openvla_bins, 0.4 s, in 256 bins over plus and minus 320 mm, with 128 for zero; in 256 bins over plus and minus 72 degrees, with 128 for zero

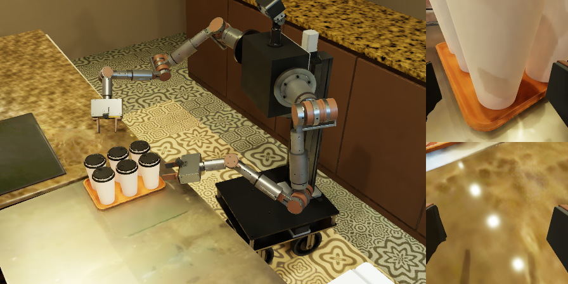R -499 -57 2286, 4 98 -18, -100 3 -5, 72. L -194 123 2047, -98 14 14, 3 -57 82, 72. Base. Camera 1338, 0 -83 -56

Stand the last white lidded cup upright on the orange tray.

done
